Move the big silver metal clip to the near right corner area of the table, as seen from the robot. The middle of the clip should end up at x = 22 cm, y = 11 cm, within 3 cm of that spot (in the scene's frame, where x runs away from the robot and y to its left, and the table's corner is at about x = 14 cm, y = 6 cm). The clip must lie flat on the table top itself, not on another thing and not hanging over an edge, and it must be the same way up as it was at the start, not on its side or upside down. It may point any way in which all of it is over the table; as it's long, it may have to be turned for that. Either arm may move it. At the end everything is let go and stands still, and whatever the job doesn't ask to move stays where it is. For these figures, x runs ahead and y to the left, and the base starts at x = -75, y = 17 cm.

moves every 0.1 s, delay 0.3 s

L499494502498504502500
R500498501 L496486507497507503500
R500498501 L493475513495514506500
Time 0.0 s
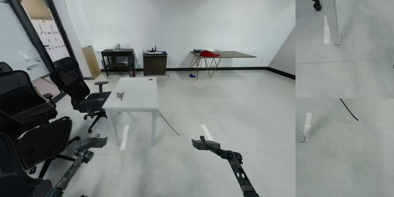C535 R603693373498569572600504498080e607645235 L401690378500567574600503497080e390645240 E500536

L491469515492520510500
L488465517491523512500
L490467516490524511500
L489468516490523511500
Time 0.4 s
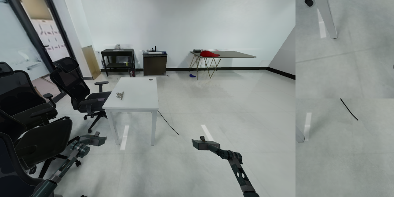C535 R603693373498569572600504498080e607645235 L400686379507574566598508480080e379641247 E500536

L489469516491523511500
L491470516491524511500
L491471515490524511500
L492469516490523510500
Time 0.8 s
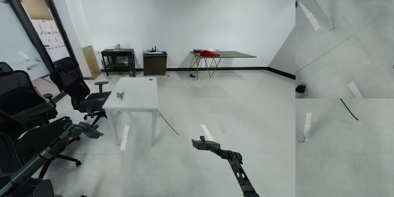C535 R603693373498569572600504498080e607645235 L396673384516588545579516440080e359625271 E500536

L492469516491523510500
L493469516491524510500
L493469516490524510500
L494467517491522510500
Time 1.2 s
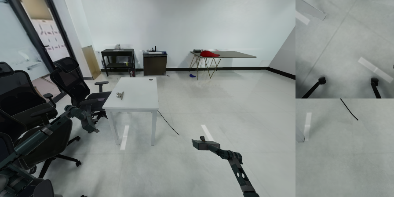C535 R603693373498569572600504498080e607645235 L392665387515595526553514416080e355611289 E500536

L494466518492521509500
L496471515494516507500
L498476513496511505500
L500486508499505502500
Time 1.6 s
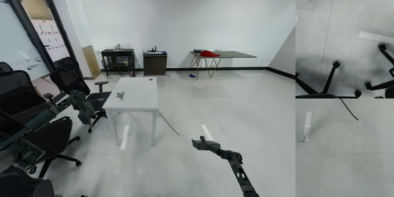C535 R603693373498569572600504498080e607645235 L388654391505600505519504402080e360595306 E500536

L502493505
L502498503
L502497504
L502497503
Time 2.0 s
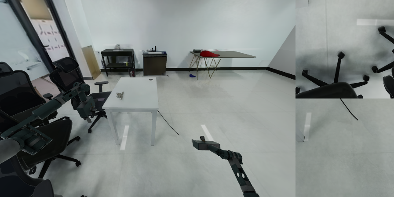C535 R603693373498569572600504498080e607645235 L387647394500600499506499400080e366585313 E500536

L501498502
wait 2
B505498500
B510497500
B514496500
B517494500
B518494500
B518493500
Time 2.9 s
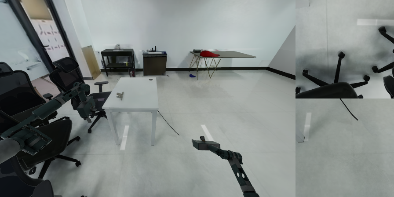C535 R603693373498569572600504498080e608645235 L387646395500600499506499400080e366585314 E500536

B518493500
B518493500
B518494500
B519494500
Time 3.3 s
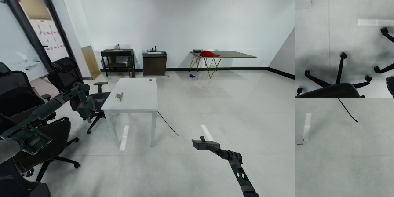C535 R603693373498569572600504498080e607645235 L387646395500600499506499400080e366585313 E500536

B519494500
B519493500
B518493500
B518493500
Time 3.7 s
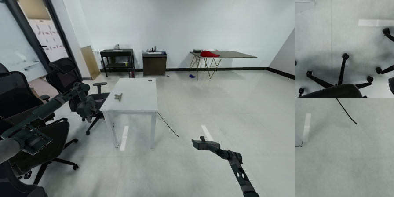C535 R603693373498569572600504498080e607645235 L387646395500600499506499400080e366585313 E500536

B518494500
B518494500
B518494500
B518493500
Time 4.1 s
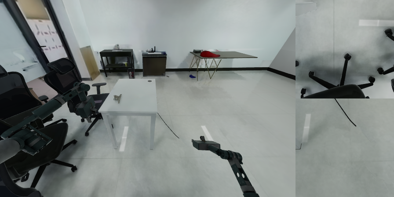C535 R603693373498569572600504498080e607645235 L387646395500600499506499400080e366585313 E500536

B518493500
B518493500
B518494500
B518494500
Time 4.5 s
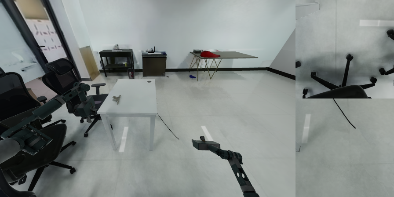C535 R603693373498569572600504498080e607645235 L387646395500600499506499400080e366585313 E500536

B518494500
B518493500
B519493500
B519493500
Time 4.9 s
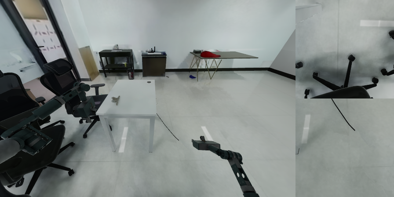C535 R603693373498569572600504498080e607645235 L387646395500600499506499400080e366585313 E500536

B519494500
B518494500
B518494500
B518493500
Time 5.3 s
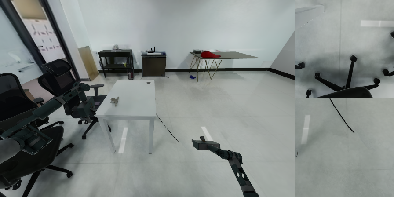C535 R603693373498569572600504498080e607645235 L387646395500600499506499400080e366585313 E500536

B518493500
B518493500
B518494500
B518494500
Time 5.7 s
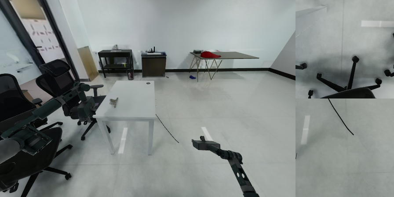C535 R603693373498569572600504498080e607645235 L387646395500600499506499400080e366585313 E500536

B518494500
B518493500
B518493500
B518493500
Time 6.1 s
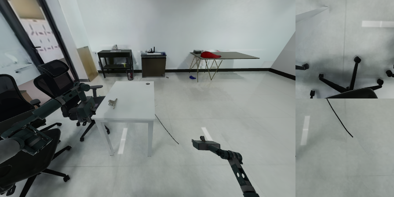C535 R603693373498569572600504498080e607645235 L387646395500600499506499400080e366585313 E500536

B518494500
B518494500
B519494500
B519494500
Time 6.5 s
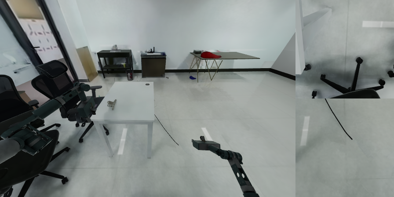C535 R603693373498569572600504498080e607645235 L387646395500600499506499400080e366585313 E500536

B519493500
B518493500
B518493500
B518493500
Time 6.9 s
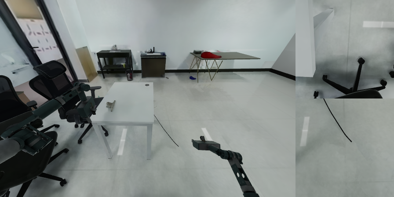C535 R603693373498569572600504498080e607645235 L387646395500600499506499400080e366585313 E500536

B518494500
B518494500
B518494500
B518493500
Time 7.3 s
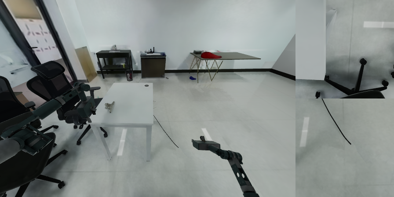C535 R603693373498569572600504498080e607645235 L387646395500600499506499400080e366585313 E500536

B518493500
B518493500
B518494500
B518494500
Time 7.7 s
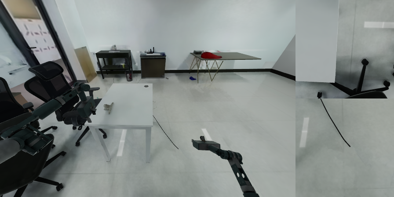C535 R603693373498569572600504498080e607645235 L387646395500600499506499400080e366585313 E500536

B519494500
B519493500
B519493500
B518493500
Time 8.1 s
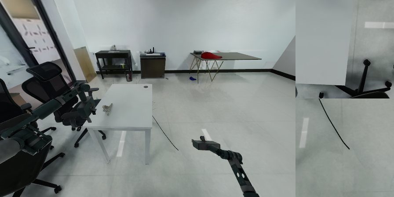C535 R603693373498569572600504498080e607645235 L387646395500600499506499400080e366585313 E500536

B518494500
B518494500
B518494500
B518493500
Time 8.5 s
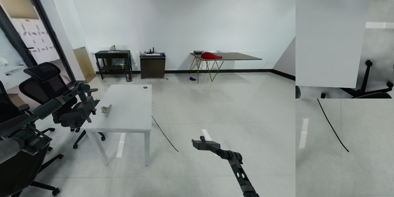C535 R603693373498569572600504498080e607645235 L387646395500600499506499400080e366585313 E500536

B518493500
B518493500
B518494500
B518494500
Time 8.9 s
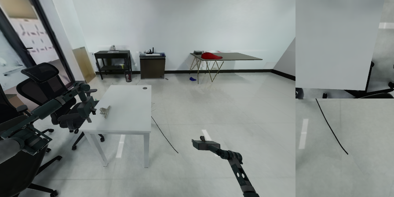C535 R603693373498569572600504498080e607645235 L387646395500600499506499400080e366585313 E500536

B518494500
B518494500
B518493500
B519493500
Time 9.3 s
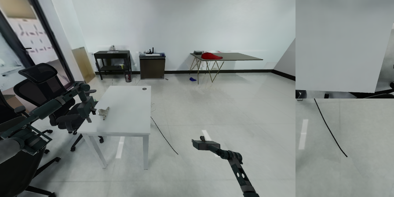C535 R603693373498569572600504498080e607645235 L387646395500600499506499400080e366585313 E500536

B519493500
B519493500
B518494500
B518494500
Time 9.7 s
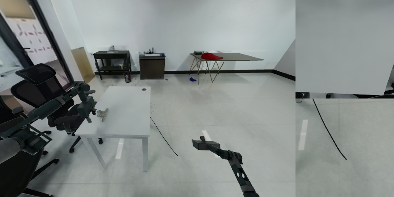C535 R603693373498569572600504498080e607645235 L387646395500600499506499400080e366585313 E500536

B518494500
B518494500
B518493500
B518493500
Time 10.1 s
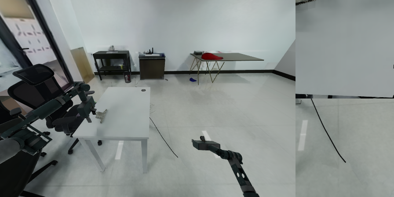C535 R603693373498569572600504498080e607645235 L387646395500600499506499400080e366585313 E500536

B518493500
B518493500
B518494500
B518494500
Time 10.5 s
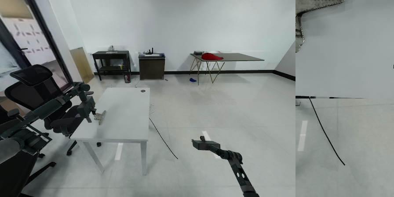C535 R603693373498569572600504498080e607645235 L387646395500600499506499400080e366585313 E500536

B518494500
B518493500
B519493500
B519493500
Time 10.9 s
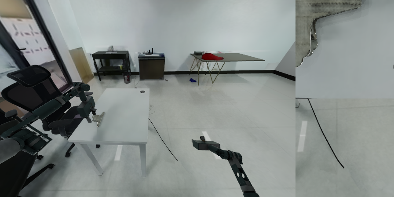C535 R603693373498569572600504498080e607645235 L387646395500600499506499400080e366585313 E500536

B519494500
B518494500
B518494500
B518493500
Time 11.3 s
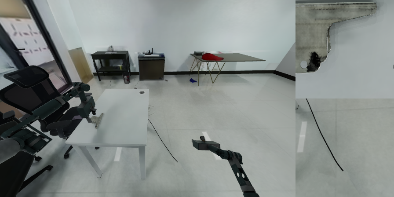C535 R603693373498569572600504498080e607645235 L387646395500600499506499400080e366585313 E500536

B518493500
B518493500
B518494500
B518494500
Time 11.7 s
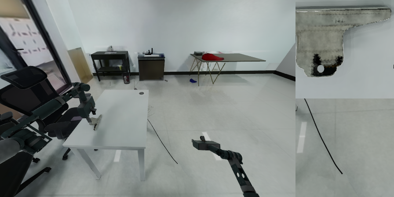C535 R603693373498569572600504498080e607645235 L387646395500600499506499400080e366585313 E500536

B514495500
B509496500
B505498500
hold
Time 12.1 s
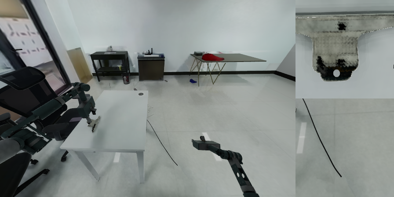C535 R603693373498569572600504498080e607645234 L387646395500600499506499400080e366585313 E500536

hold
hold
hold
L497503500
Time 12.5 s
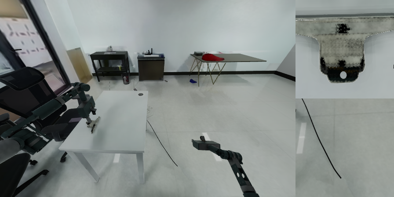C535 R603693373498569572600504498080e607645235 L387646395500600499506499400080e366585313 E500536

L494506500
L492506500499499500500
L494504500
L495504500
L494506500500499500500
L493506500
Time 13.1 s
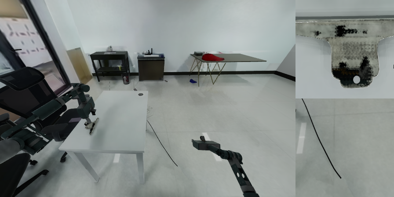C535 R603693373498569572600504498080e607645235 L384649395500600498507498400080e366586313 E500536

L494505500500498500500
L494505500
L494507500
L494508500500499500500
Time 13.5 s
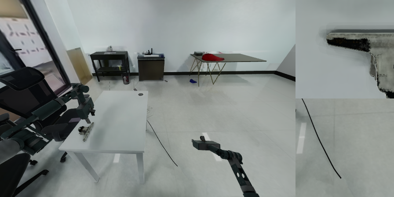C535 R603693373498569572600504498080e607645235 L383650395500600499507499400080e366586313 E500536

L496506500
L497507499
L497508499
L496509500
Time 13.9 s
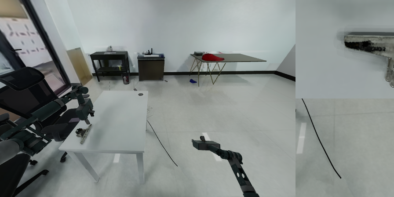C535 R603693373498569572600504498080e607645235 L380653396500600499509499400080e365587312 E500536

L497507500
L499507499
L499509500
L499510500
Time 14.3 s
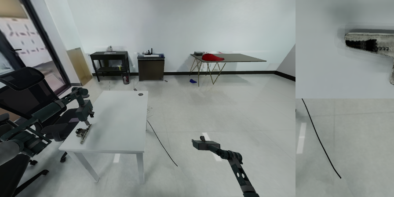C535 R603693373498569572600504498080e607645235 L379656396500600499509499400080e365588312 E500536

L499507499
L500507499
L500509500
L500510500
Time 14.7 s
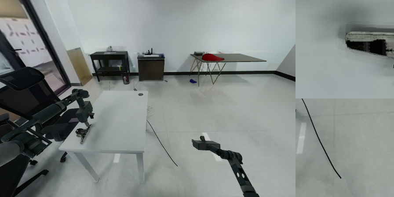C535 R603693373498569572600504498080e607645235 L378659395500600499510499400080e365589312 E500536

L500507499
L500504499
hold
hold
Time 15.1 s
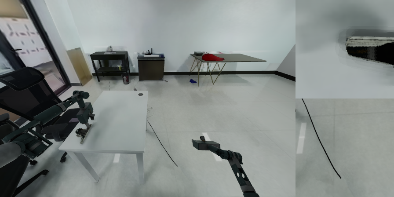C535 R603693373498569572600504498080e607645235 L378662396500600499510499400080e366590312 E500536

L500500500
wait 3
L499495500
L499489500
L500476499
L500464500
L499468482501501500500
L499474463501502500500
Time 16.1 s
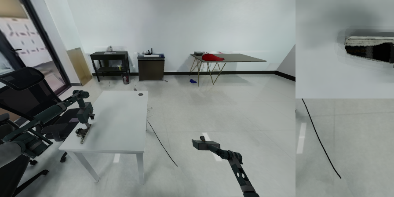C535 R603693373498569572600504498080e607645235 L379660395500600499509499400080e365590311 E500536

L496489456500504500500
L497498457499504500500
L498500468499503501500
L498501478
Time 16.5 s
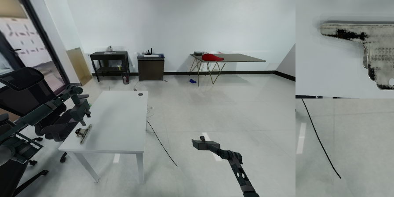C535 R603693373498569572600504498080e607645235 L379646383500600500505500400080e356591304 E500536

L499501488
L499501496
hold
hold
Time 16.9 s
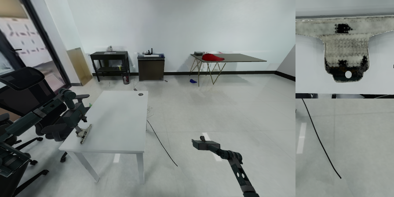C535 R603693373498569572600504498080e607645235 L378646373499600499503499400080e349595297 E500536

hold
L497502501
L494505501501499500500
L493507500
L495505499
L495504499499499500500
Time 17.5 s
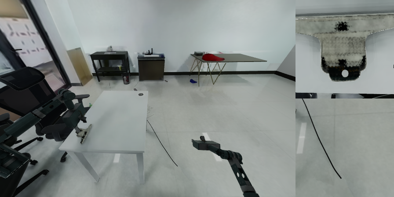C535 R603693373498569572600504498080e607645235 L377647373500600499503499400080e348595296 E500536

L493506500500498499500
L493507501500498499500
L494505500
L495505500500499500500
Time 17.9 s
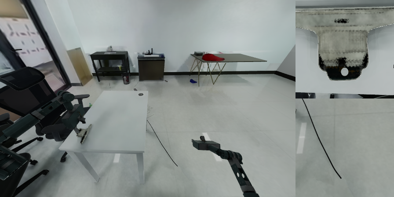C535 R603693373498569572600504498080e607645235 L375649373500600500505500400080e348596295 E500536

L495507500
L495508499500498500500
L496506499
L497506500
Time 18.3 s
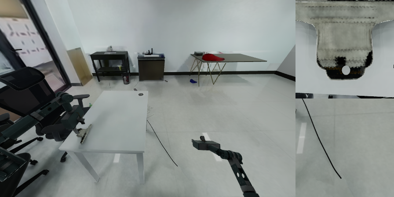C535 R603693373498569572600504498080e607645235 L373651373501600499507499400080e347596294 E500536

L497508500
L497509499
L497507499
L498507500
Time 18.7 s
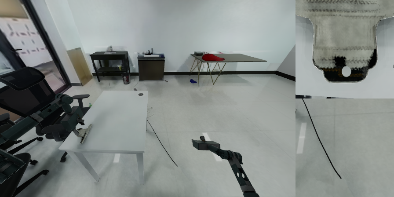C535 R603693373498569572600504498080e607645235 L371654373501600500508500400080e347597293 E500536

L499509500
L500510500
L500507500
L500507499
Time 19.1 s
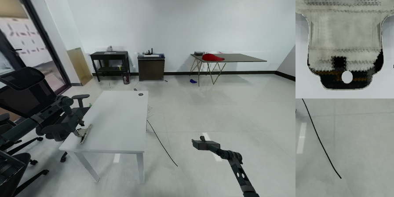C535 R603693373498569572600504498080e607645235 L370658373500600500508500400080e347598292 E500536

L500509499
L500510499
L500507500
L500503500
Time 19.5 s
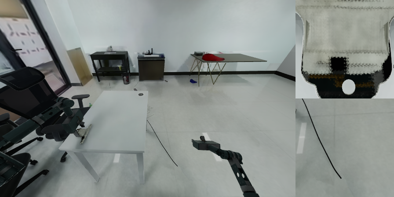C535 R603693373498569572600504498080e607645235 L369661373500600500509500400080e347599292 E500536

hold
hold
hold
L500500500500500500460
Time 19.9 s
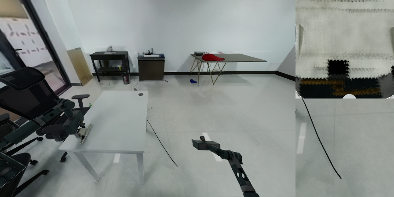C535 R603693373498569572600504498080e607645235 L369663373500600500509500400080e347600291 E500536

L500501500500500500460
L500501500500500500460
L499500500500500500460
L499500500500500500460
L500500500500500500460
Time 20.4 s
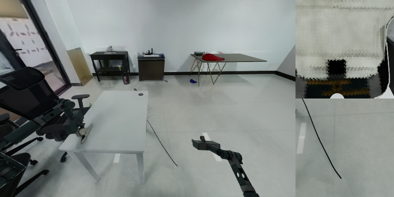C535 R603693373498569572600504498080e607645235 L369663373500600500509500400059e347600291 E500536

L500493500
L500487500
L509477499
L519469499
L538477499501501500490
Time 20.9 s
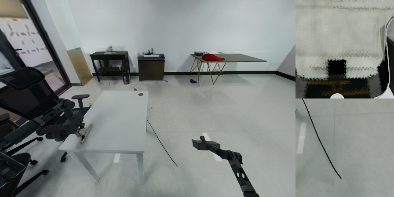C535 R603693373498569572600504498080e607645235 L370661373500600499508499400059e348600292 E500536

L554488497500502500490
L558495495500503500490
L560497496501503500490
L560500495500503500490
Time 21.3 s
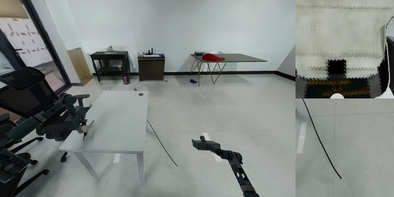C535 R603693373498569572600504498080e607645235 L381652372500600499508499400059e350599295 E500536

L560500496500503500490
L560499495500503500490
L561499495500503499490
L561499495500503499490
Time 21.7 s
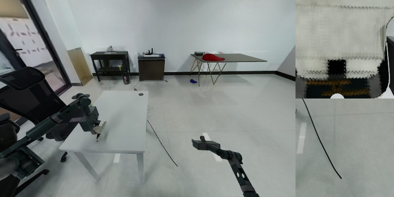C535 R603693373498569572600504498080e607645235 L409652369499600499504499400059e364604302 E500536

L560499495500503500490
L560499495500503500490
L560499495500503500490
L560499495
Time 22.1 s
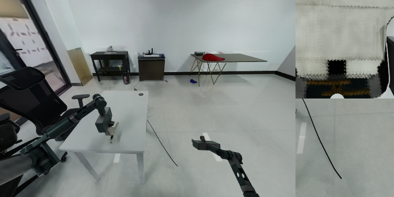C535 R603693373498569572600504498080e607645235 L434652367499600499500499400059e380606308 E500536

L560498495500503500490
L558501495
L557504495
L540511496
